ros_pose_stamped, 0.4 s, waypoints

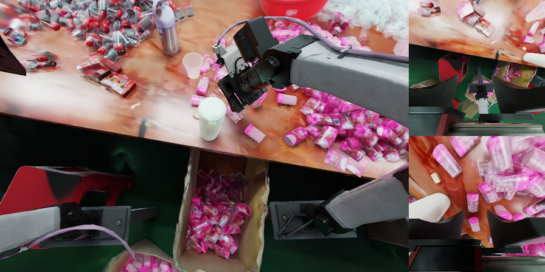R 337 -121 74, 31 24 -92, 62 -78 1, 58. L 276 356 310, 48 -2 -88, -3 -100 1, 87. Camera 52 1 558, 34 -2 -94, -3 -100 1
right_pose: {position: {x: 0.3371, y: -0.1214, z: 0.0737}, orientation: {x: -0.924, y: -0.324, z: -0.192, w: 0.063}}
right_gripper: {position: 0.0581}
left_pose: {position: {x: 0.2763, y: 0.3558, z: 0.3104}, orientation: {x: 0.969, y: -0.011, z: 0.246, w: 0.009}}
left_gripper: {position: 0.0870}

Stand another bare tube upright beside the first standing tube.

right_pose: {position: {x: 0.3321, y: -0.1194, z: 0.0534}, orientation: {x: -0.936, y: -0.327, z: -0.124, w: 0.044}}
right_gripper: {position: 0.0585}
left_pose: {position: {x: 0.2765, y: 0.3557, z: 0.3107}, orientation: {x: 0.969, y: -0.011, z: 0.246, w: 0.009}}
